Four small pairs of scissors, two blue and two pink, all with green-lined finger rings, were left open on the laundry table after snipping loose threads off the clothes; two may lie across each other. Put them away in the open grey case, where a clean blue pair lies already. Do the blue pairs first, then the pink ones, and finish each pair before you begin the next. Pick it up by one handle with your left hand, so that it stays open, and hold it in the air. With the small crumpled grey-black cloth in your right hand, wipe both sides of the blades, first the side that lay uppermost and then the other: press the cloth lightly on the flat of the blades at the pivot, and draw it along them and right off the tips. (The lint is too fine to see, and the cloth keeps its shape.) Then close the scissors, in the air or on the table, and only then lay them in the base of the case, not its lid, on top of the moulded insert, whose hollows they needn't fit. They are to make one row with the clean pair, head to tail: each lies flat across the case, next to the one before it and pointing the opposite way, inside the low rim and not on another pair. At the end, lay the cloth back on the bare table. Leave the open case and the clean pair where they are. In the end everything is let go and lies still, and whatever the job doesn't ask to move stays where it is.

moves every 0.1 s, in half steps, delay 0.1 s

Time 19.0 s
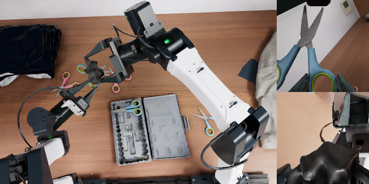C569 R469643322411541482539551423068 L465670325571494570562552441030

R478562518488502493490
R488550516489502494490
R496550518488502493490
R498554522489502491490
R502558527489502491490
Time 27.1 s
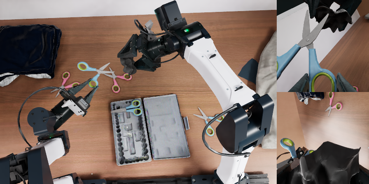C569 R491663340418558498558581497068 L466670325571494570562552441030

R482442471642404517490
R481440470642404517490
R482440468641402515490
R482440468641402515490
R481438470643402516490
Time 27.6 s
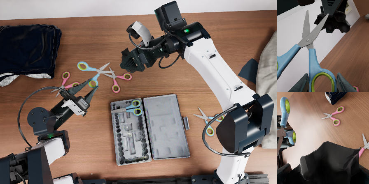C569 R491664340419559498528542587068 L466670325571494570562552441030

R481436470642402517490
R481436470642402517490
R481436470642402517490
R481436470603426518490
R481436470566452516490
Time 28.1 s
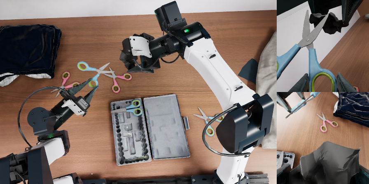C569 R491663340419559498474467591068 L466670325571494570562552441030

R481436470535472517490
R481436470520480516490
R479438468510486516490
R481440470508488516490
R482444471503490515490
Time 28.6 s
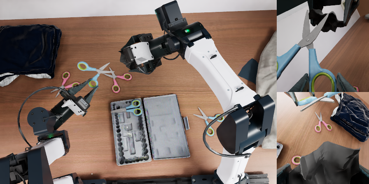C569 R491661340418557500468455583068 L466670325571494570562552441030

R485458478501492511490
R484476485499494507490
R487488490499496504490
R491494493
R496496499
